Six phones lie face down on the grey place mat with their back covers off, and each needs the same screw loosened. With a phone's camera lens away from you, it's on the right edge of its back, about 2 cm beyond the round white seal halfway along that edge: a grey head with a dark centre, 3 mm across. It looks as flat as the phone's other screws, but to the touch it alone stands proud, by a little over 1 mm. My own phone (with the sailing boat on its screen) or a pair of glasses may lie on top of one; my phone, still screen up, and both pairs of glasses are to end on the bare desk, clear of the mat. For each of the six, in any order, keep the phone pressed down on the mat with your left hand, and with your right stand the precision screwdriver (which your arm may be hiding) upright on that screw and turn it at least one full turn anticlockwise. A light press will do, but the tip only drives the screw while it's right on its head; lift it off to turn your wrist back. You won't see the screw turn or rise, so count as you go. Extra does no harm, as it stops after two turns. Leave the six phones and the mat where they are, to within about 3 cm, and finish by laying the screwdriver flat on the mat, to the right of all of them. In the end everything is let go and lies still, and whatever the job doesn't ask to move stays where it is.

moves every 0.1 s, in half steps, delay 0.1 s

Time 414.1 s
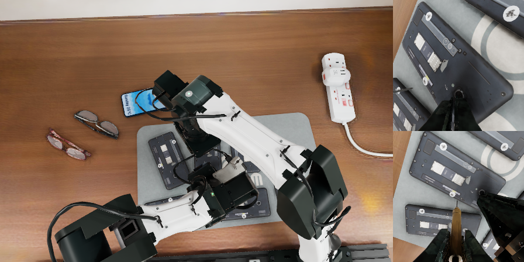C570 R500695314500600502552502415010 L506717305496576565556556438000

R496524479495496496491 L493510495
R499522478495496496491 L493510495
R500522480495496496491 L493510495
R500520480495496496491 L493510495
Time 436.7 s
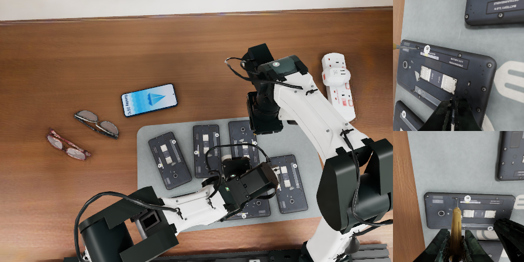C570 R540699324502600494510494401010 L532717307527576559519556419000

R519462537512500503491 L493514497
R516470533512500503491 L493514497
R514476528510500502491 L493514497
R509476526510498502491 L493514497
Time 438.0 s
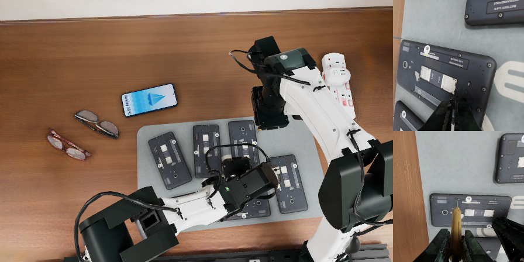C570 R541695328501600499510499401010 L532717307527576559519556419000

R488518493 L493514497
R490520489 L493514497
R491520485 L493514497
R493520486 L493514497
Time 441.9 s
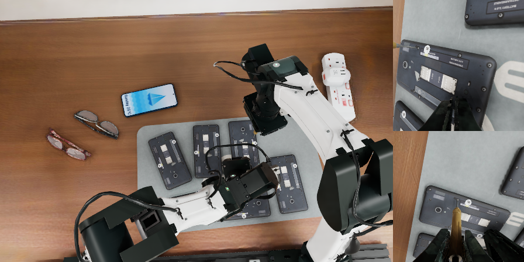C570 R539700327501600500553499415010 L532717307527576559519556419000

R501502498498346499491 L493514497
R501502498498344499491 L493514497
R501502498498342499491 L493514497
R501502498498340499491 L493514497
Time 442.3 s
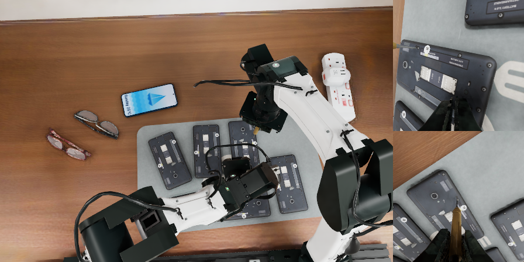C570 R540700327500600499596500473010 L532717307527576559519556419000

R502502496498340499491 L493514497
R502504496498340499491 L493514497
R503504499498342499491 L493514497
R503502499498342499491 L493514497
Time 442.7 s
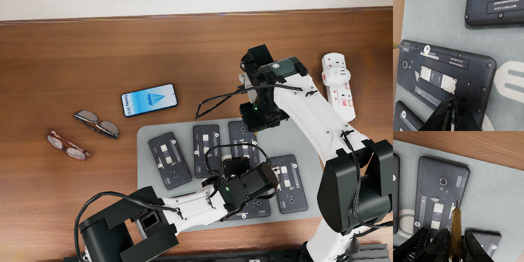C570 R540700327500600499588501547010 L532717307527576559519556419000

R503502499498340499491 L493514497
R503502499498340499491 L493514497
R503502499498340499491 L493514497
R503502499498342499491 L493514497
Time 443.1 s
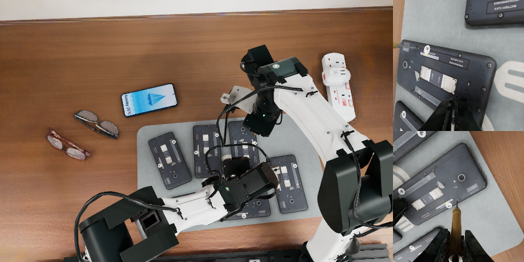C570 R540700327500600498532502595010 L532717307527576559519556419000

R503502499498342499491 L493514497
R503502499498342499491 L493514497
R503502499498384499491 L493514497
R502502501497428501491 L493514497
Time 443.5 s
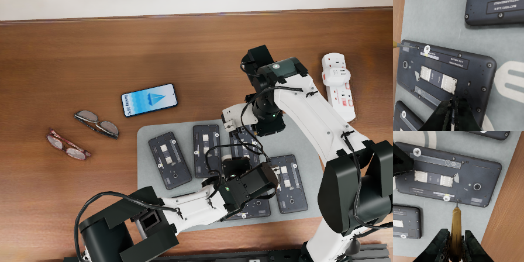C570 R539700327501600498461503592010 L532717307527576559519556419000

R502502501497462501491 L493514497
R502502501499480502491 L493514497
R502502501499490502491 L493514497
R502502501499494502491 L493514497
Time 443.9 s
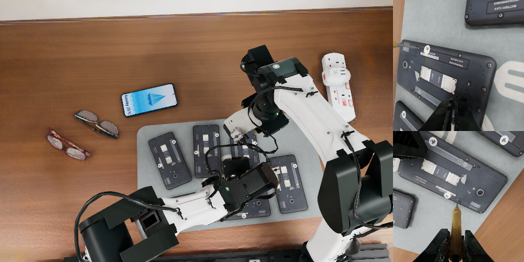C570 R539700327502600498449503586010 L532717307527576559519556419000

L493514497
L493514497
L493514497
R500492500 L493514497
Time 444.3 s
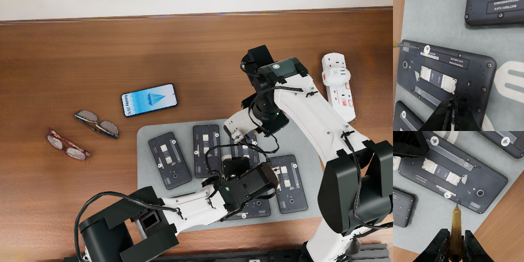C570 R539700327502600498447503585010 L532717307527576559519556419000

R500484500 L493514497
R502468501499502502491 L493514497
R500454504501504503491 L493514497
R500452511503544503491 L493514497
R496458518507582503491 L493514497
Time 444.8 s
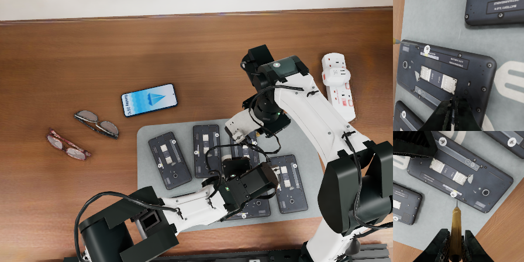C570 R540697326503600496450505586010 L532717307527576559519556419000

R498470514507624503491 L493514497
R501476513506648502491 L493514497
R502478512506664502491 L493514497
R503478514506672502491 L493514497
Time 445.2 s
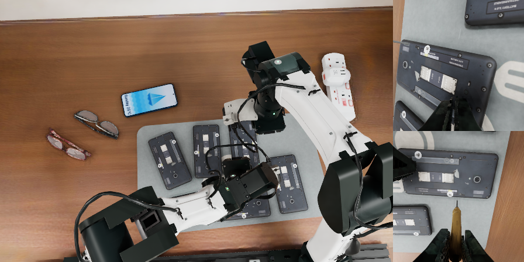C570 R540696326502600496509504600010 L532717307527576559519556419000

R503478514506676502491 L493514497
R504480515506678502491 L493514497
R506480516506680502491 L493514497
R506482516506680502491 L493514497
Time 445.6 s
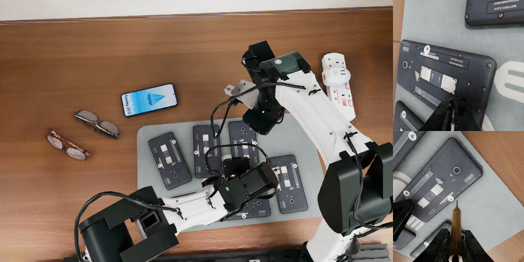C570 R541696326502600497580501561010 L532717307527576559519556419000

R506482516506682502491 L493514497
R504482515506682502491 L493514497
R504482515507682503491 L493514497
R504484517507680505491 L493514497
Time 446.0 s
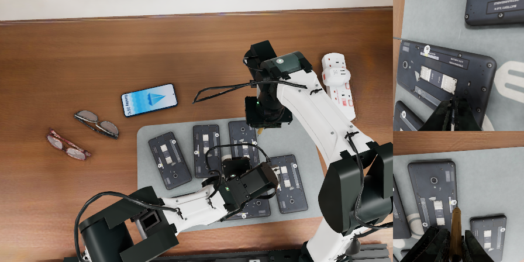C570 R542696326502600498598498480010 L532717307527576559519556419000

R504484517505680504491 L493514497
R505484513505680504491 L493514497
R503484514505662504491 L493514497
R502484516505644504491 L493514497
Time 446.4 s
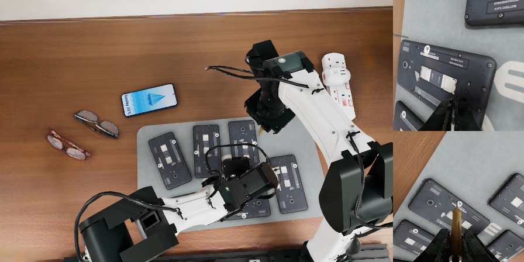C570 R542696326502600498551497414010 L532717307527576559519556419000

R502484516505600504491 L493514497
R502484516505562504491 L493514497
R500484515505534504491 L493514497
R500484515505520504491 L493514497
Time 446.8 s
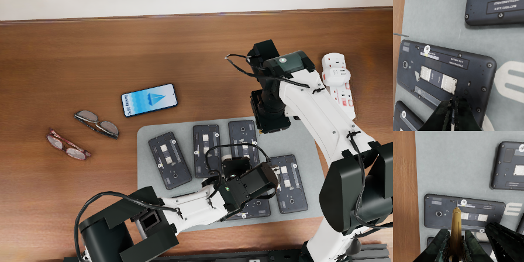C570 R542696326503600498516498401010 L532717307527576559519556419000

R500484515505512504491 L493514497
R500484515505508504491 L493514497
R499490513503506503491 L493514497
R495498507 L493514497
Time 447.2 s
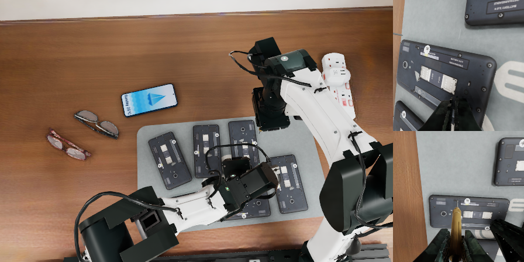C570 R542695328502600500511500401010 L532717307527576559519556419000

R491506500 L493514497
R488512497 L493514497
R485516494 L493514497
R484522491 L493514497
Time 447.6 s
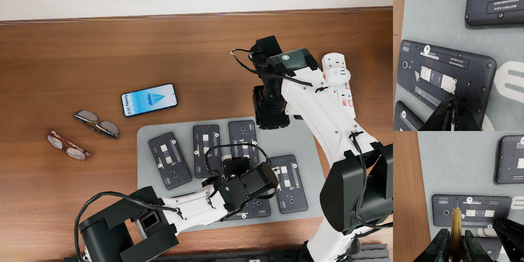C570 R542694328501600501509501400010 L532717307527576559519556419000

R485524489 L493514497
R487526485494496499491 L493514497
R489526484494496499491 L493514497
R489526484494494499491 L493514497
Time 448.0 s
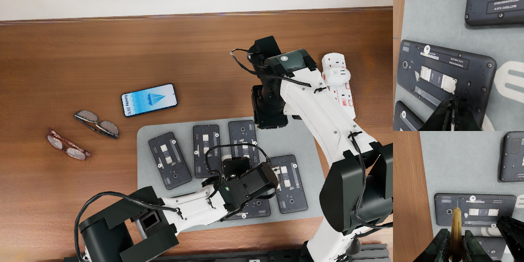C570 R541695329500600502507502400010 L532717307527576559519556419000

R492524483494494499491 L493514497
R491520485494494499491 L493514497
R491518485494494499491 L493514497
R491518485494494499491 L493514497
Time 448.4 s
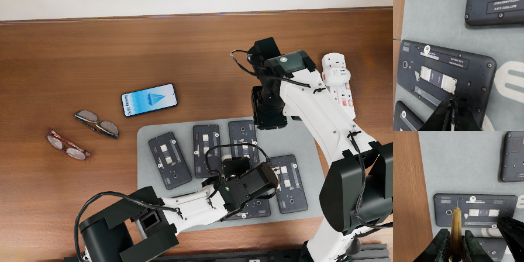C570 R541696329500600502507502400010 L532717307527576559519556419000

R491518485494494498491 L493514497
R492516488494496498491 L493514497
R496510494 L493514497
R499506497 L493514497
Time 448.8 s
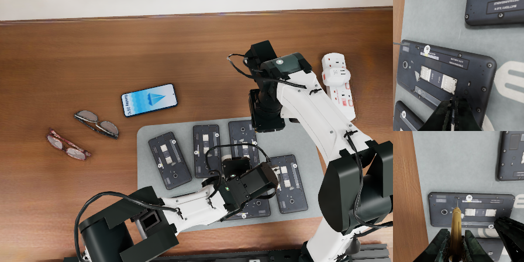C570 R540698327501600500509499400010 L532717307527576559519556419000

L493514497
L493514497
L493514497
L493514497
R500502500 L493514497
R498504499 L493514497
R498504499 L493514497
R498504499 L493514497
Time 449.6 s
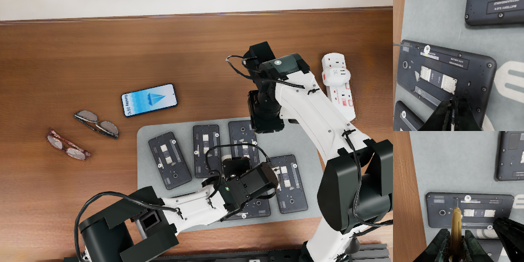C570 R539698327501600499510499400010 L532717307527576559519556419000

R500504500 L493514497
R499504502 L493514497
R501504503 L493514497
R501504503 L493514497
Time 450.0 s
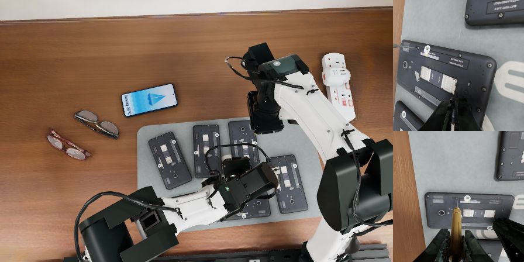C570 R539699327501600499510499400010 L532717307527576559519556419000

R502504501 L493514497
R500504500 L493514497
R502504501 L493514497
R501504503 L493514497
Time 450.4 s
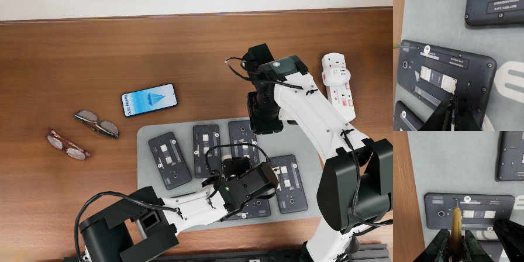C570 R539700326501600499510499400010 L532717307527576559519556419000

R502502501 L493514497
R502504501 L493514497
L493514497
L493514497
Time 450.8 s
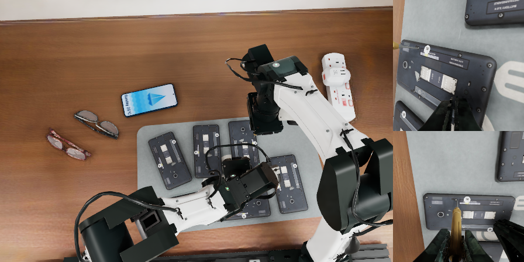C570 R539700326501600499510499400010 L532717307527576559519556419000

L493514497
L493514497
L493514497
L493514497
L493514497
L493514497
R500490500 L493514497
R500480500 L493514497
R501466503 L493514497
R501452507 L493514497
R511454516 L493514497
R522466525507500503491 L493514497
R520474520506500502491 L493514497
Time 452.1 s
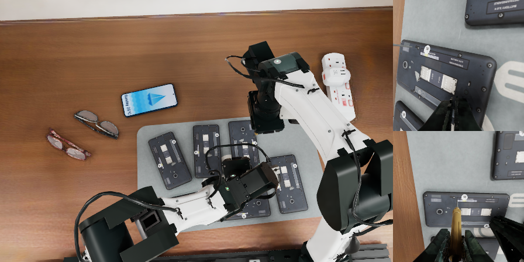C570 R540697326501600497510497401010 L532717307527576559519556419000

R517476516506500502491 L493514497
R509476515506498502491 L493514497
R507476514506498502491 L493514497
R507476514 L493514497
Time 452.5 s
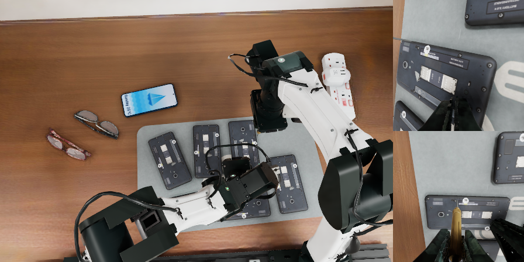C570 R541697327501600497510497401010 L532717307527576559519556419000

R505476513 L493514497
R502482510 L493514497
R498492504 L493514497
R494500499 L493514497
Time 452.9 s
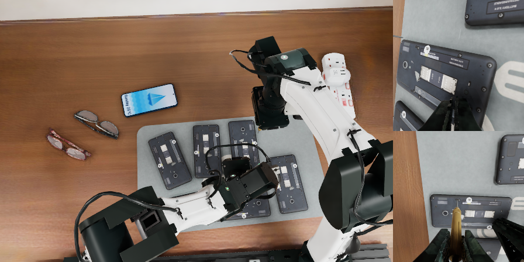C570 R542696328501600499511499401010 L532717307527576559519556419000

R490504498 L493514497
R487510494 L493514497
R484514491 L493514497
R487516490 L493514497
R487518485 L493514497
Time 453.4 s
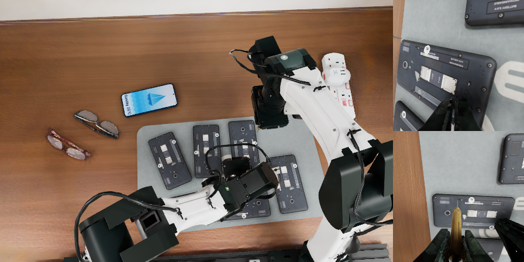C570 R541696329501600500510500401010 L532717307527576559519556419000

R489516486 L493514497
R490516487 L493514497
R490514487 L493514497
R490512487 L493514497
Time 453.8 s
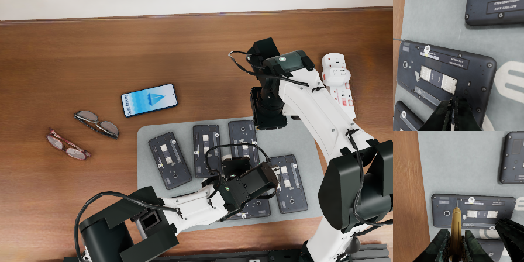C570 R541697329500600500510500401010 L532717307527576559519556419000

R492512488 L493514497
R492512488 L493514497
R493508491 L493514497
R496502494 L493514497
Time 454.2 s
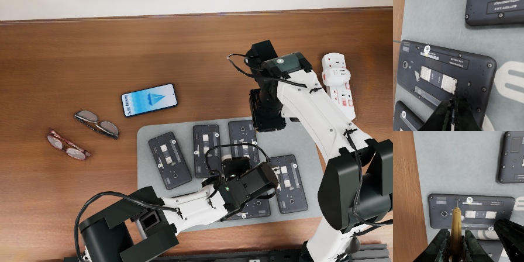C570 R540698327501600499510499401010 L532717307527576559519556419000

L493514497
L493514497
L493514497
L493514497
R497500501 L493514497
R496502500 L493514497
R496502500 L493514497
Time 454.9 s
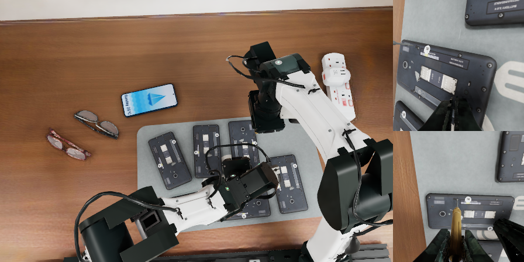C570 R540699327501600499510499401010 L532717307527576559519556419000

R496504498 L493514497
R497504501 L493514497
R500504500 L493514497
R500504500 L493514497
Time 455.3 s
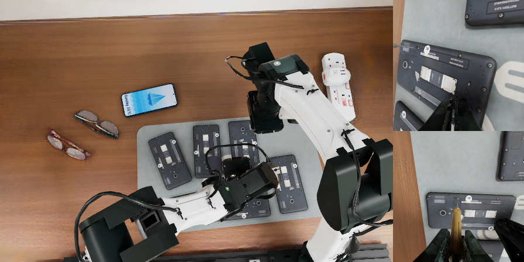C570 R539699327501600499510499401010 L532717307527576559519556419000

R500504500 L493514495
R501504498 L493514497
R500506500 L493514497
R501506498 L493514497
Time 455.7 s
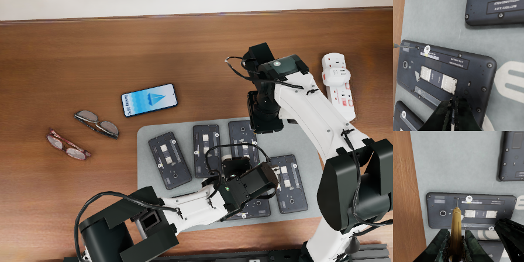C570 R539700327501600499510499401010 L532717307527576559519556419000

R501506498 L493514497
R501504498 L493514497
L493514497
L493514497
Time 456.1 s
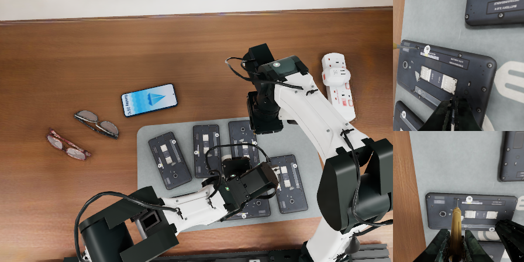C570 R539700327500600500510500401010 L532717307527576559519556419000

L493514497
L493514497
L493514497
L493514497
L493514497
L493514497
R501504498 L493514497
R502504496 L493514497
R502504496 L493514497
R502504496 L493514497
R502504496 L493514497
R502504496 L493514495
R502504496 L493514497
R502504496 L493514497
R502504496 L493514497
R501504498 L493514495
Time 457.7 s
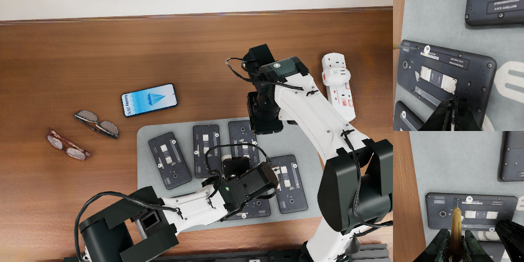C570 R539700327500600500510500401010 L532717307527576559519556419000

R501504498 L493514497
R501494498 L493514497
R501482498 L493514497
R501466503 L493514495
R503452503 L493514497
R513456516 L491514496
R517462540512500503491 L493514497
R515472535512500503491 L493514495
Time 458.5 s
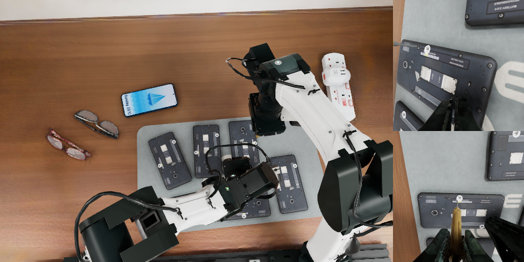C570 R540697325501600496510496401010 L532717307527576559519556419000

R514476528508500501491 L493514497
R507478525508500501491 L491514496
R505478524508500501491 L493514497
R504478526508500501491 L493514497
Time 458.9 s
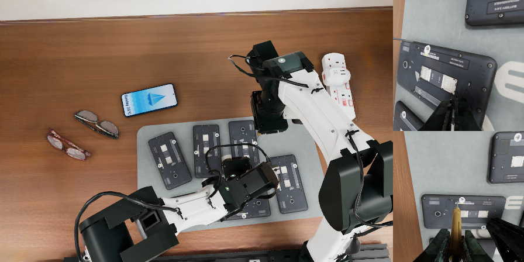C570 R541697325501600496510496401010 L532717307527576559519556419000

R506478527508500501491 L493514497
R505486519506500501491 L491514496
R500498509 L493514495
R495508502 L492514494
